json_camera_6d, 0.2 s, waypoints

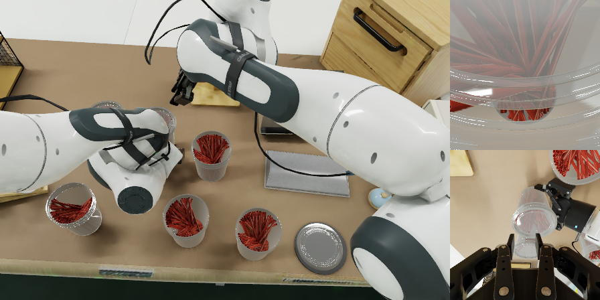R -123 -136 838, -50 42 76, -6 86 -51, 35. L -192 -8 994, -4 -32 95, 100 1 4, 88. Camera 857, 4 -53 -85
{"right": {"position": [-0.123, -0.136, 0.838], "rotation": [0.864, 0.296, 0.407, -0.055, 0.859, -0.508], "gripper": 0.035}, "left": {"position": [-0.192, -0.008, 0.994], "rotation": [0.023, -0.947, -0.321, 0.999, 0.009, 0.044], "gripper": 0.088}}

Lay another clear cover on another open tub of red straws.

{"right": {"position": [-0.086, -0.119, 0.802], "rotation": [0.863, 0.236, 0.446, 0.041, 0.848, -0.528], "gripper": 0.035}, "left": {"position": [-0.192, -0.006, 0.976], "rotation": [0.019, -0.947, -0.322, 0.999, 0.004, 0.045], "gripper": 0.088}}
